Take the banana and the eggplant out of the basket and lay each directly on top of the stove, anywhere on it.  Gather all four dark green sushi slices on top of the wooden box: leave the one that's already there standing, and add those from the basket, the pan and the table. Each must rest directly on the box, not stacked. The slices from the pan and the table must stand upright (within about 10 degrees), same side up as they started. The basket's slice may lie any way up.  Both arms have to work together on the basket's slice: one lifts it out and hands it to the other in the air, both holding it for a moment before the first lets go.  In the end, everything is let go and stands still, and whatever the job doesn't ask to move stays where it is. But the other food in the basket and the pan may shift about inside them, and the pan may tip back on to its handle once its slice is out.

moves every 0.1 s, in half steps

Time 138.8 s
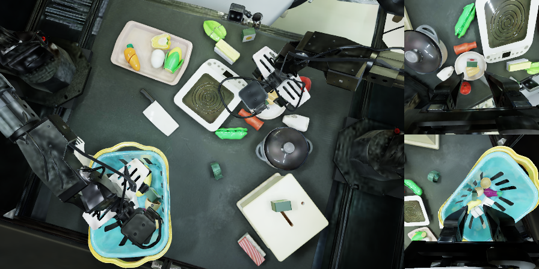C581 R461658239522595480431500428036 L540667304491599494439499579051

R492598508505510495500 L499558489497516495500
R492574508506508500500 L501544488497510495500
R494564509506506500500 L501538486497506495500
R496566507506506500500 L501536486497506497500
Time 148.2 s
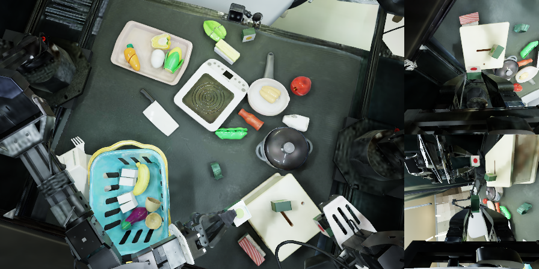C581 R513629234589530534470595493020 L562643224492599494445501584036

hold
hold
L500510500
L498520500
L500542502
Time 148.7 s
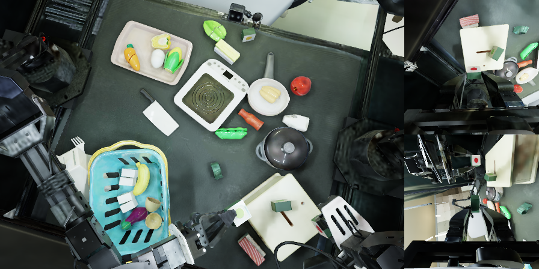C581 R513629234589530534470595493020 L561644223491599493445501584036

L501560504
L503558505
L505548505
L507540506
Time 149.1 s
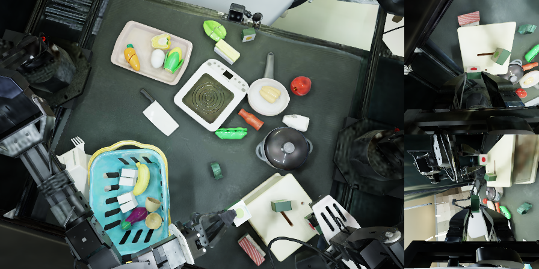C581 R513629234589530534470595493020 L561652223490599493445501584036

L507534506
L507524506
L507516506
L509510506
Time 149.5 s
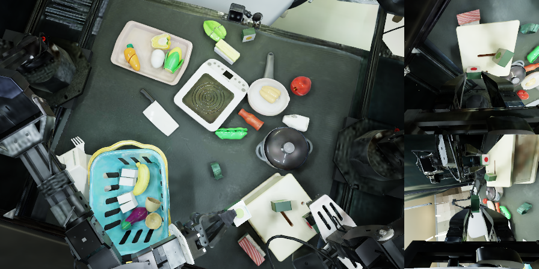C581 R513629234589530534470595493020 L561655223490599493445501584036

L509510506
L507510506
L507510506
L507510506503500497514
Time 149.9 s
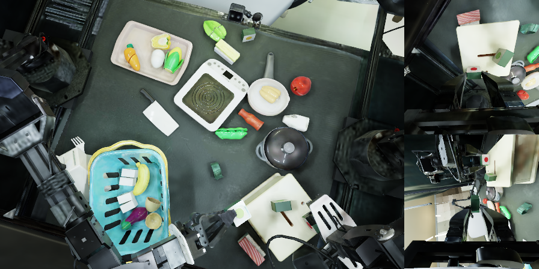C581 R512629234589530534470595493020 L561655223490599493445501584038

L507508506502500499514
L505506503502500499510
L501500502
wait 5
L500488500
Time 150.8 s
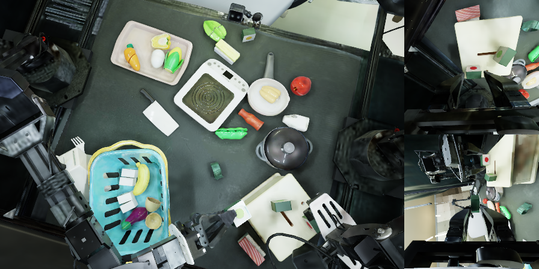C581 R513629234589530534470595493020 L562656224492599494445500584049

L500476500
L494450500
L486426499497500505500
L468428506489496518500
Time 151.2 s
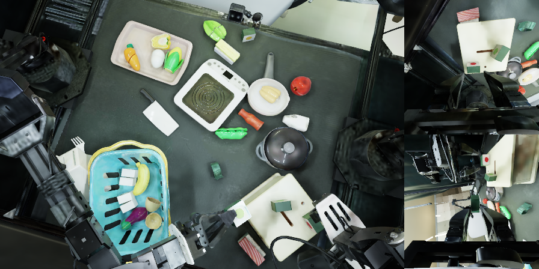C581 R513629234589530534470595493020 L562649224491599494445500583049

L451438517483494529500
L436446523479496536500
L432450526478498538500
L434454527480496538500
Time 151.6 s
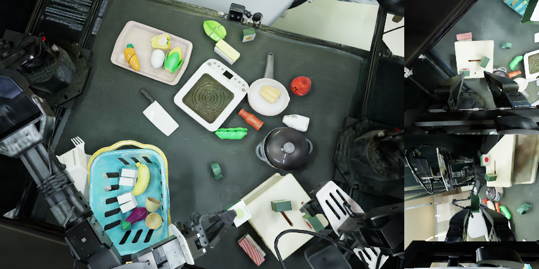C581 R513629234589530534470595493020 L552639228471594482441498581049

L435458529480496538500
L437460530479498536505
L437460530479498536505
L437460530479498536500
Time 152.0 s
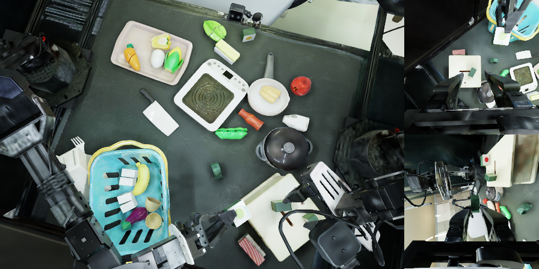C581 R513629234589530534470595493020 L541632233452582469438493578053

L435458529479498536500
L435458529477498535500
L437460530477498535500
L449468524481500528500
